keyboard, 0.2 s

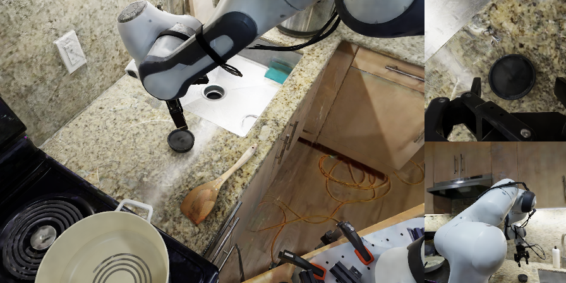R -89 668 583, 21 98 6, 27 0 -96, 82. Camera 939, 0 80 60, 100 0 0

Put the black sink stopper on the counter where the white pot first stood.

> r1
